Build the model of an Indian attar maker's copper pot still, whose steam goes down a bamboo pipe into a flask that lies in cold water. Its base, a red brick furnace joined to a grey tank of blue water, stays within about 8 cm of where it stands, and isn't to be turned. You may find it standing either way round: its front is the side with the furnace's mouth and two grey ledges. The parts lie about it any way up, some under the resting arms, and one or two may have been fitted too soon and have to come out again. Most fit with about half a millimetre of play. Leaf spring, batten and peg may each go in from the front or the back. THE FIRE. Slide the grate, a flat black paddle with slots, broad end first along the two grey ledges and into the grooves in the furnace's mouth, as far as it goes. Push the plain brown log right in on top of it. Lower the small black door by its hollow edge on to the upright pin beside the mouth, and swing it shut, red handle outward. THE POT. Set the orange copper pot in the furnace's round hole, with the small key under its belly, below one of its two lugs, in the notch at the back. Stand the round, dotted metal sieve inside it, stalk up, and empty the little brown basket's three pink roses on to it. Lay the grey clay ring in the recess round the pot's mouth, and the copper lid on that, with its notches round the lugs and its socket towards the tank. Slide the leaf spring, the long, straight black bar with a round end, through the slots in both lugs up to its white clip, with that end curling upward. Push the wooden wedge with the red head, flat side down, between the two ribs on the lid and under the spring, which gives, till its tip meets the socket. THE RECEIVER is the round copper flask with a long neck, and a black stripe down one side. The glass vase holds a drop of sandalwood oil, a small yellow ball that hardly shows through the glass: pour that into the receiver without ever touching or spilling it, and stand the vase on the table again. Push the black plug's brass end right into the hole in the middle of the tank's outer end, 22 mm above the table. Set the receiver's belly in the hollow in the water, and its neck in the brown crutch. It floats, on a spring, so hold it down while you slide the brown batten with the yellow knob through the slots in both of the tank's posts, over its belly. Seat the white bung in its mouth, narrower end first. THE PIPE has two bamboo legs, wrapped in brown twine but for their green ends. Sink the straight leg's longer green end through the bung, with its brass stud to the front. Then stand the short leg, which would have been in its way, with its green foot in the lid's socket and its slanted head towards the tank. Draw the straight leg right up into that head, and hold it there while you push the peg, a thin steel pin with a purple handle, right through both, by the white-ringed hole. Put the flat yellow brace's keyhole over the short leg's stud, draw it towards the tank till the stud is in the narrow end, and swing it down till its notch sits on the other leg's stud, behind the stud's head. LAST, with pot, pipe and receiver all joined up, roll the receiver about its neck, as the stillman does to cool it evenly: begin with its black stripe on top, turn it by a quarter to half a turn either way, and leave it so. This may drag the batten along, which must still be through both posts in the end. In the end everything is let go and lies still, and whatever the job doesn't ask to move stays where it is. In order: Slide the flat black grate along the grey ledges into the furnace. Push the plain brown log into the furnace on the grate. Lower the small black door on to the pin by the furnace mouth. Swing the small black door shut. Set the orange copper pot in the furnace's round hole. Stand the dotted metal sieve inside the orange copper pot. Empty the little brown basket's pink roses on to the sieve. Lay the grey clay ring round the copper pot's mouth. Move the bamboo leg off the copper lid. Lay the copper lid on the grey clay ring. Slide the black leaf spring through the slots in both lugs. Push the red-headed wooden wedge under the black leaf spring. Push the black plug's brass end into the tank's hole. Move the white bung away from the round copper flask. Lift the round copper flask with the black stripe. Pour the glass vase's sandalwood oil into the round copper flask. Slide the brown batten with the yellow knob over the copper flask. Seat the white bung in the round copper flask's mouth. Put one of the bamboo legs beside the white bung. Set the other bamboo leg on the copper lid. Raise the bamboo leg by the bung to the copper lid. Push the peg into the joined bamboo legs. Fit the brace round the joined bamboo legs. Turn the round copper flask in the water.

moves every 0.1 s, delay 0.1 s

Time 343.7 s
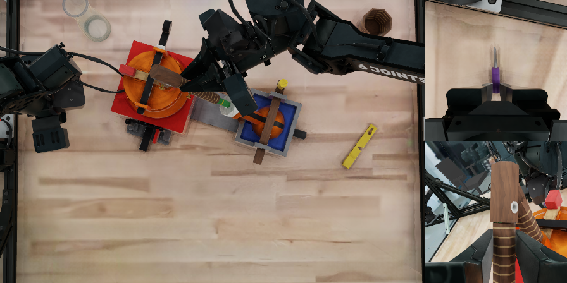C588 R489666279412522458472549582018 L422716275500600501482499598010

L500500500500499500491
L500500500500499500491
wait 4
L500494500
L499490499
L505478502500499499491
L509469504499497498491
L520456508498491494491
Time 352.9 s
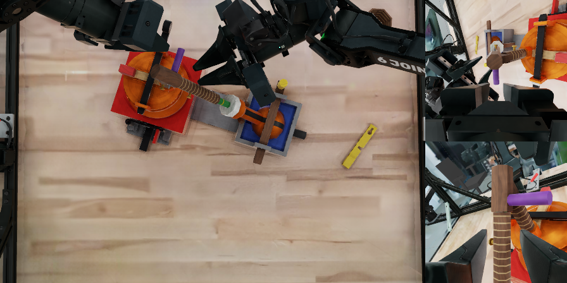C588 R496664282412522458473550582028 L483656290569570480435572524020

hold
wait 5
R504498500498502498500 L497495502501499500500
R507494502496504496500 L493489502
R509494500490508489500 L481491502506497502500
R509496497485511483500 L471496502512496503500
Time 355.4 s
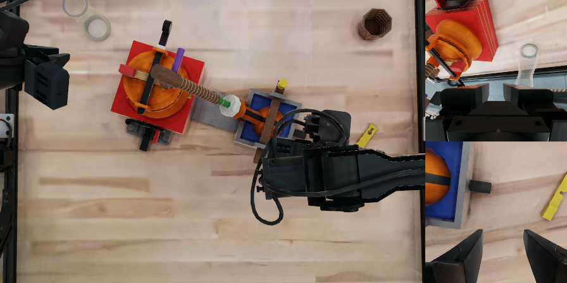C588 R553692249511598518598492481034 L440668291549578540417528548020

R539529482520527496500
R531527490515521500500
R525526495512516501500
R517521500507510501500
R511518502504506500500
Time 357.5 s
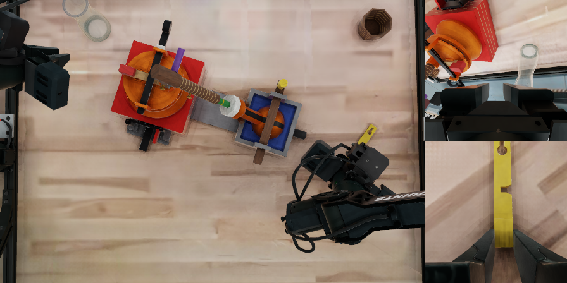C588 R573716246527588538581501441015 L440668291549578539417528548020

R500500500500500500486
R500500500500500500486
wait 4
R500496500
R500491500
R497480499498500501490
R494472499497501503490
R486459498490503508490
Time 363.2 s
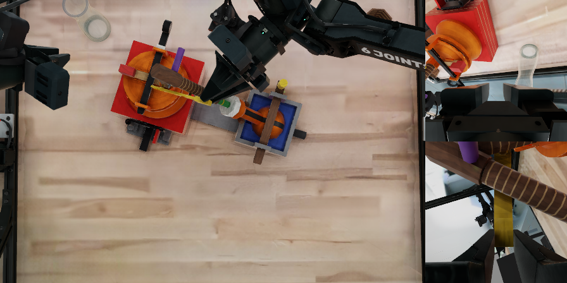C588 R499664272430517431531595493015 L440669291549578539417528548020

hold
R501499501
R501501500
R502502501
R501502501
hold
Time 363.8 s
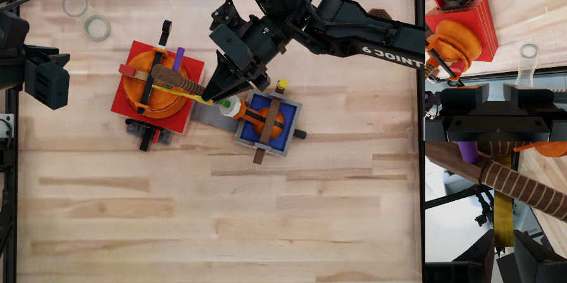C588 R500664272430517431531595493015 L440669291549578539417528548020

R500500501
R500500502
R500499503
hold
hold
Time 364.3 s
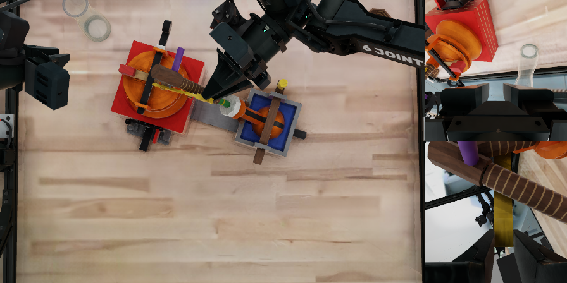C588 R500664273430517431531595493015 L440669291549578539417528548020

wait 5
R503499500500499501490
R506499499
R507499499
R506500498500499501490
R504501499500499502490
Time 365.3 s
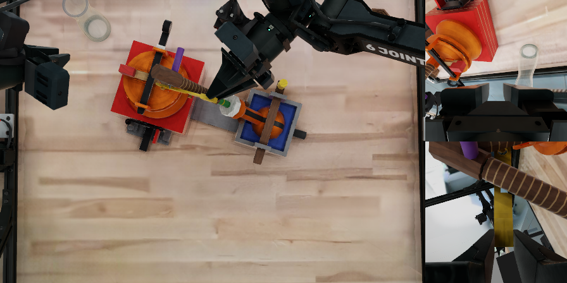C588 R502663272430517430530595493015 L440669291549578539417528548020

R502502500500500503490
hold
R500501500501500502490
R501502500501500503490
R501503500
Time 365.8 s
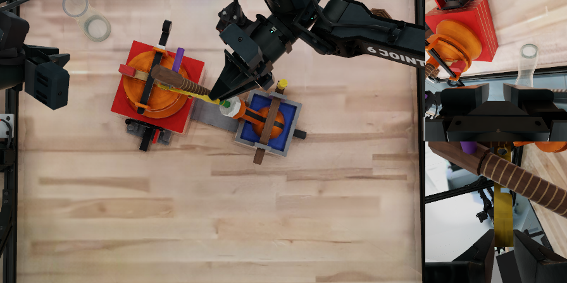C588 R503664272430514430525597494015 L440668291549578539417528548020

R501502500501500502490
R500502499501500502490
R501502500501500502490
R500502499501500502490
R500502500500500502490
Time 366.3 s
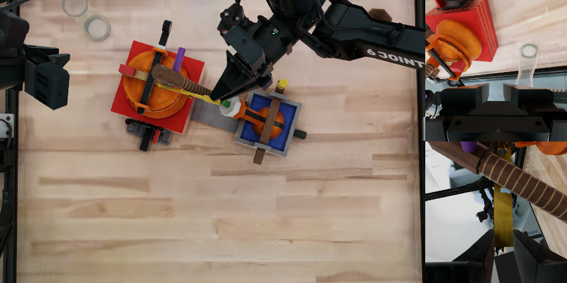C588 R503665272429512430522597495015 L440668291549578539417528548020

R501502500500500503490
R501502500
R500502500501500502490
R500502500
R500502500501500502490
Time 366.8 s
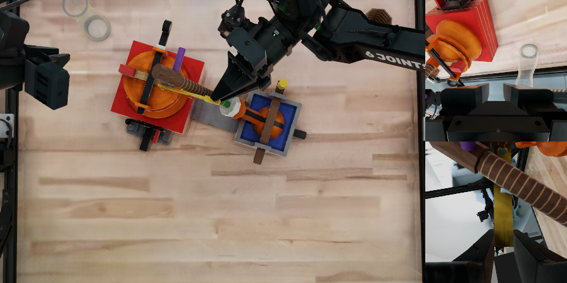C588 R503666272429510430518598496015 L440669291549578539417528548020

R501502500501500503490
R501502500
R500502500500500502490
R500502500500500502490
R500502500
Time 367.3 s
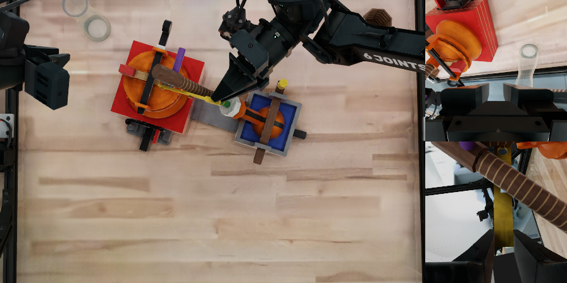C588 R503667272429508431514599497015 L440669291549578539417528548020

R500501500501500502490
R501502500
R501502500501500502490
R500502500501500502490
R500502500500500502490
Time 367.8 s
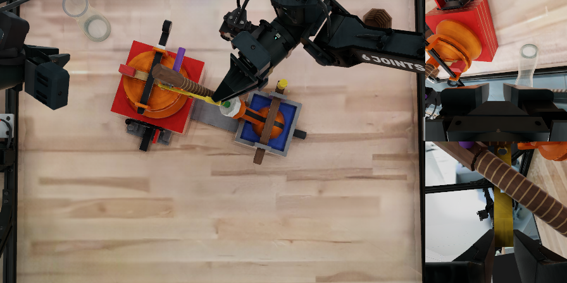C588 R503667272428507431511599499015 L440669291549578539417528548020

R500502499500499502490
R500501500501500503490
R500501501
R501501501501500502490
R500502500
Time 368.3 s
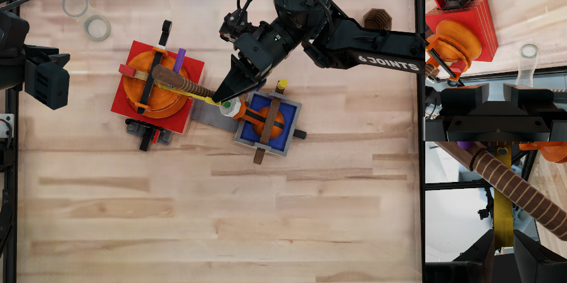C588 R503668272428505430507600499015 L440669291549578539417528548020

R500502500501500502490
R500502499500500502490
R500502499500500502490
R500501500500500502490
R500502500501500502490
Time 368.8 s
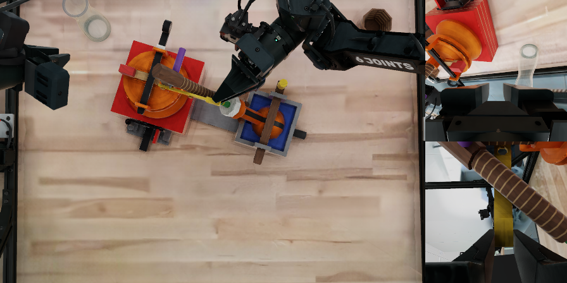C588 R503669272428503431504600500015 L440669291549578539417528548020

R501502500501500502490
R501502500501500502490
R500502501501500502490
R500502500500500502490
hold
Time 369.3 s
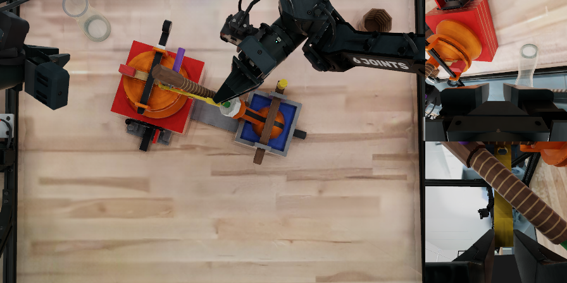C588 R503670272428501430500600502015 L440668291549578539417528548020

R500501500500500502490
hold
hold
hold
hold
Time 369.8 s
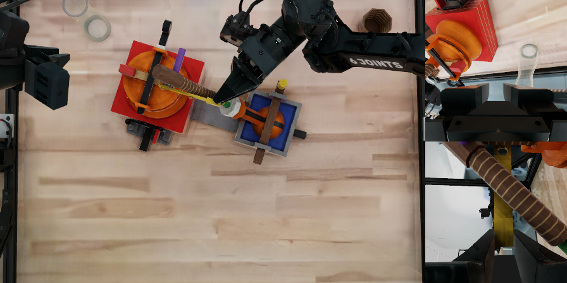C588 R503670272428500430498600502015 L440668291549578539417528548020

hold
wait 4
R500500500500500501514
R500500500500500501509
R500500500501500500507
hold
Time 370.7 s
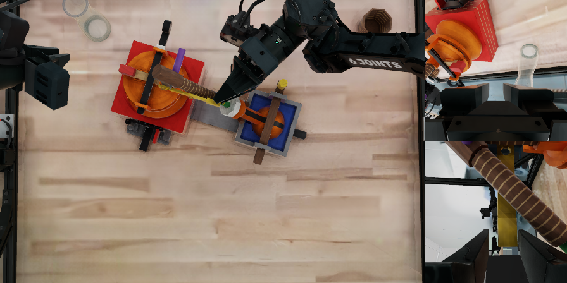C588 R503670272428499430497600502024 L440668291549578539417528548020

hold
hold
R504501504
R509500508
R513501512
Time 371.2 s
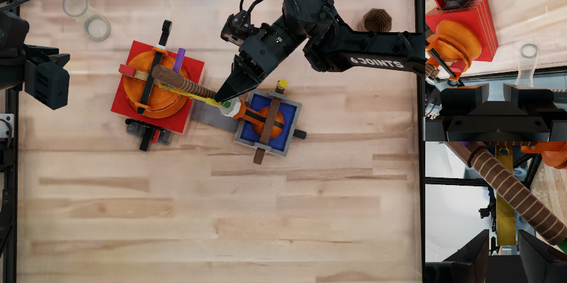C588 R504670273428500430497600502024 L440668291549578539417528548020

R514501513
R510501509
R506501504
R502500501
hold
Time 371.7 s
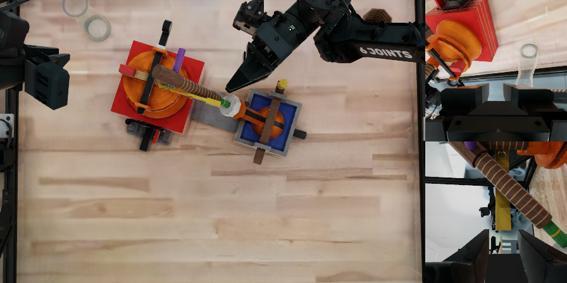C588 R509670277428500431497600502024 L440668291549578539417528548020

hold
hold
hold
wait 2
R503497504501501501500
R506494506502503501500
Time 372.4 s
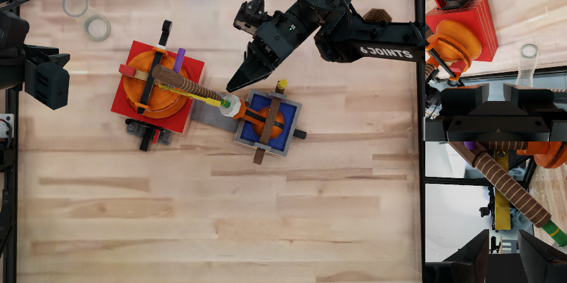C588 R509670278428500431497600502024 L440668291549578539417528548020

R507496508506504503500
R506501507509504503500
R505508506514503504509
R505512505518503506509
R505515503520501506512
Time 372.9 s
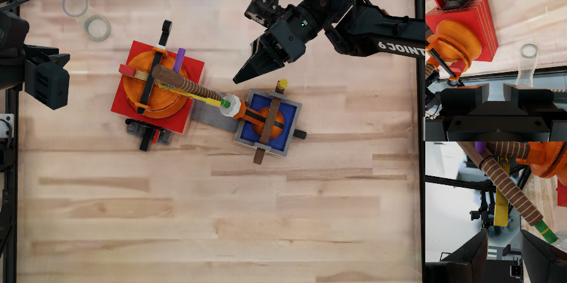C588 R512671281424506435492598518029 L440668291549578539417528548020

R505515503520499505507
R506515501520496504511
R508516501520495505508
R508515501519493505506
R508515500519491505500
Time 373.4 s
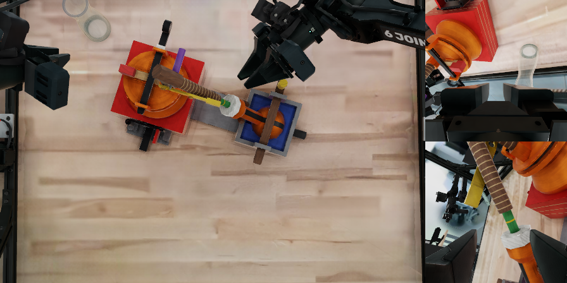C588 R515678282426521436481585549046 L440668291549578539417528548020

R507512498517489505500
R507513497515489505500
R504510495512489505500
R502510493510489505500
R498509490506490504500
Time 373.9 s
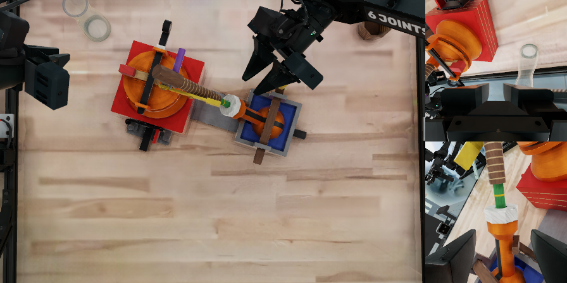C588 R519684281436532430463568564047 L440668291549578539417528548020

R495510490504492502500
R495507492502495500500
R496504495
R498502498
hold
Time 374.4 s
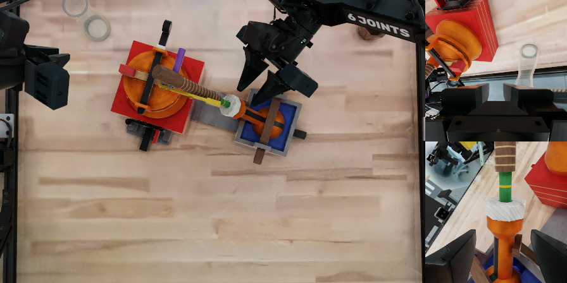C588 R517687277443534425455563563047 L440668291549578539417528548020

hold
hold
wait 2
R498502497
R496503496
R493505492
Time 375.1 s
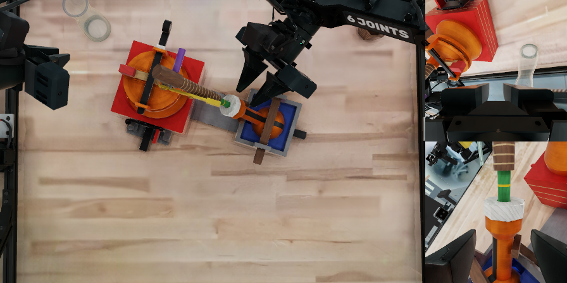C588 R516688276443534425455563563047 L440668291549578539417528548020

R490505490
R491504490
R493503492
R495502495
R497501497
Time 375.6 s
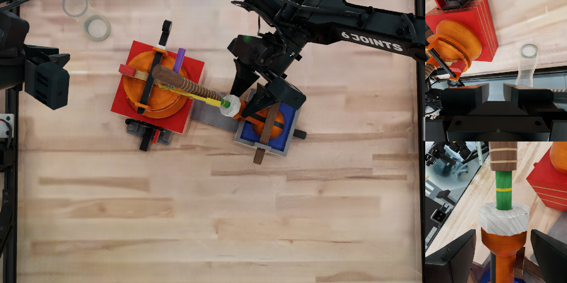C588 R513691272443534425455564563047 L440668291549578539417528548020

R499500499499500500460
R500500500499500500460
R500500500500500500463
R500500500500500500463
R499500500500500500463
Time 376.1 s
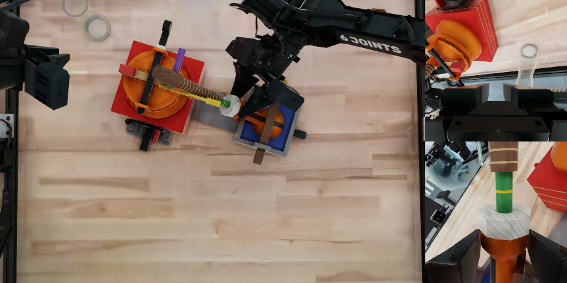C588 R512691271443533425456564563038 L440668291549578539417528548020

R499499500
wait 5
R500500500502502500490
R500501500503503499490
R500501500508509497490
R500501501513514496490
R500502501517519494490
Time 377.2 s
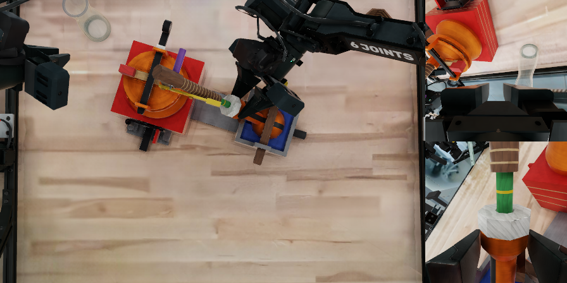C588 R512691271438540433462560571038 L440668291549578539417528548020

R500502502520522493490
R500502502521523493490
R500502502520522493490
R500501502519521494490
R501501503518521494490
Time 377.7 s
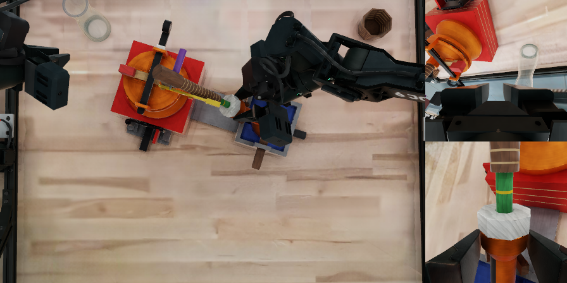C588 R512691272428564475497533594038 L440668291549578539417528548020

R501502503517520494490
R501501503518520494490
R501500503518520494490
R501500502518520494490
R502500503518520494490
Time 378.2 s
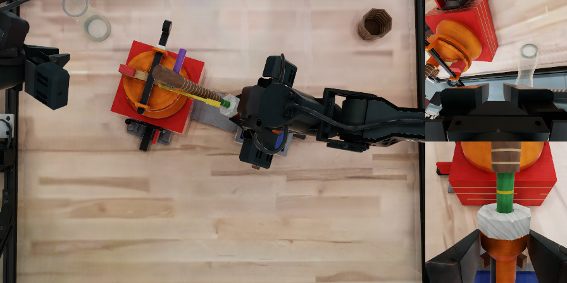C588 R513691273434572521530500595038 L440668291549578539417528548020

R502500503518521494490
R502500502519522494490
R501499502521523493490
R502499502521522493490
R502498502520522494490
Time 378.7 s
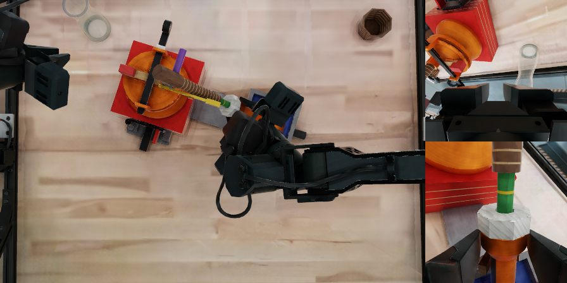C588 R513690273461561569561462569038 L440668291549578539417528548020

R501499502516518496490
R501499502513514497490
R501500501509508497490
R501500501506506498490
R500499501503504499490
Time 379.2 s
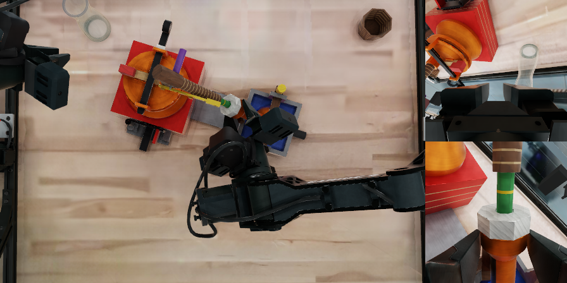C588 R513690273480548586571446546038 L440668291549578539417528548020

R501500501502503500490
R501500502
hold
hold
hold
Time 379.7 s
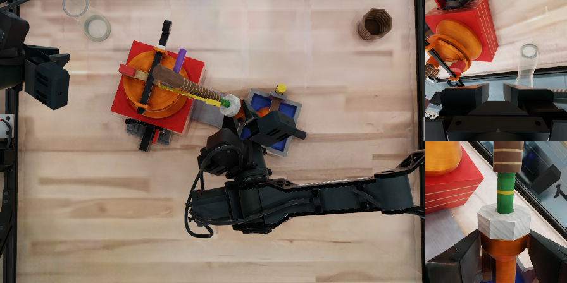C588 R513690273483546587571444543038 L440668291549578539417528548020

R501501501500500500514
R501501501500500500510
R500500501500500500509
hold
R499499498
hold
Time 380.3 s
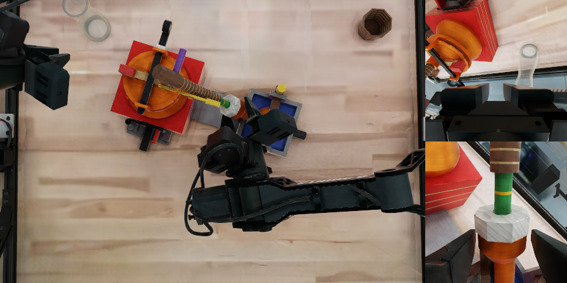C588 R513690274484545588572445542047 L440668291549578539417528548020

R502498495
R502495489
R503489479
R504486473
R504487474
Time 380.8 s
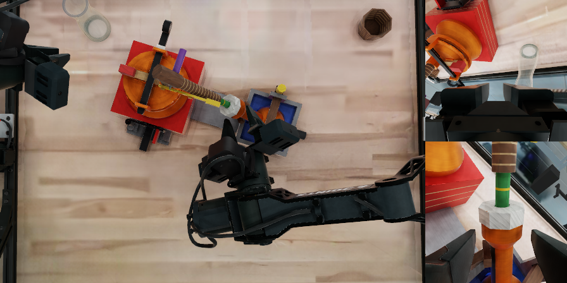C588 R515686267483545588572445542047 L440668291549578539417528548020

R503490480
R502494488
R502496493
R501499497
hold
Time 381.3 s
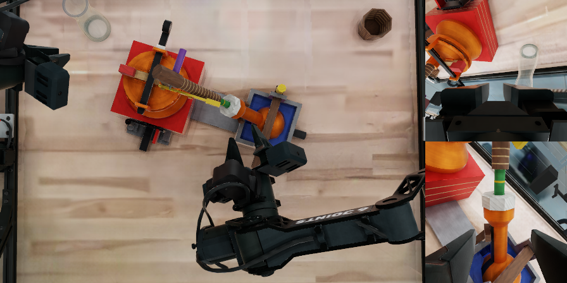C588 R516683261484545588572444542047 L440668291549578539417528548020

hold
hold
hold
hold
hold
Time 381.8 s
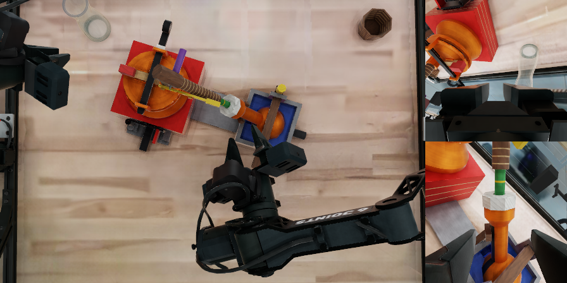C588 R516684261483545588572445542047 L440668291549578539417528548020

hold
hold
hold
hold
hold
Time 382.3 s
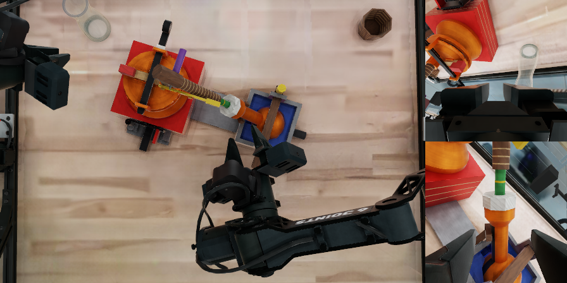C588 R516684260483545588572445542047 L440668291549578539417528548020

hold
hold
hold
hold
hold
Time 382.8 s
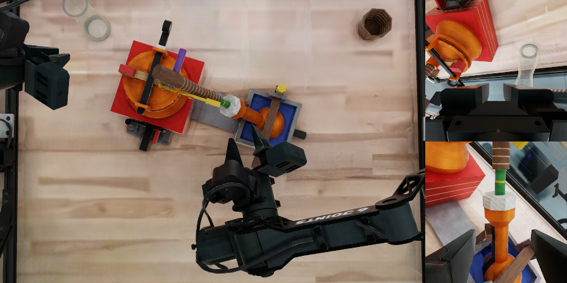C588 R516684260483545588572445542047 L440668291549578539417528548020

done
